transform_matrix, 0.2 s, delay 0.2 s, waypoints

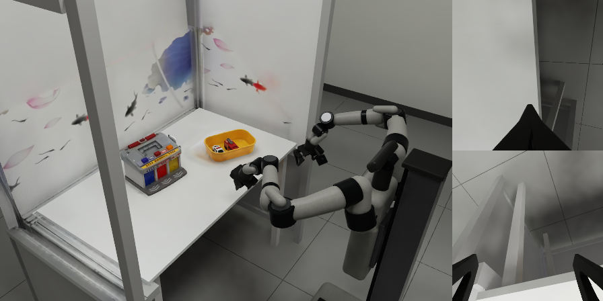R 468 -301 50, 19 -8 -98, 37 93 0, 89. L 557 124 110, 38 -1 -92, -92 4 -38, 0. Base. Camera -277 1258 1264, 51 -65 -56, -78 -62 0
right matrix: -0.910 0.369 0.188 0.468 0.361 0.930 -0.077 -0.301 -0.204 -0.002 -0.979 0.050; gripper: 0.089
left matrix: -0.040 -0.923 0.384 0.557 -0.999 0.039 -0.010 0.124 -0.005 -0.384 -0.923 0.110; gripper: 0.000
base: 0.000 0.000 0.000

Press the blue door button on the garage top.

right matrix: -0.914 0.361 0.186 0.467 0.355 0.932 -0.069 -0.301 -0.198 0.003 -0.980 0.050
left matrix: -0.053 -0.910 0.412 0.572 -0.999 0.048 -0.023 0.113 0.001 -0.413 -0.911 0.111
